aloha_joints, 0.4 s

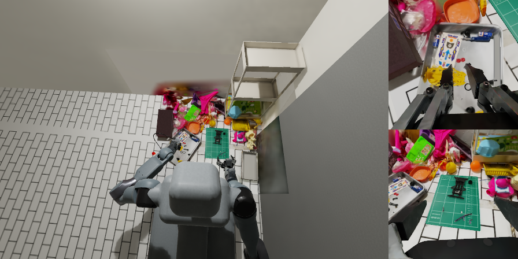R joints -115 73 28 124 11 -13 3, 306 -210 240, 82 12 -55, 15 -99 1, 101. L joints 66 -49 5 -108 -44 43 -22, 416 158 159, 55 -19 -81, -41 -91 -7, 21. Camera 10 2 1552, 36 2 -93, 6 -100 0
[1.154, -0.850, 0.093, -1.892, -0.771, 0.753, -0.379, 0.21, -2.000, 1.269, 0.485, 2.158, 0.195, -0.224, 0.047, 1.00]

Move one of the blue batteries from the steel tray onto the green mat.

[0.140, -0.915, 1.150, -1.349, -1.341, 0.757, -0.355, 0.21, -2.000, 1.269, 0.485, 2.158, 0.195, -0.224, 0.047, 1.00]
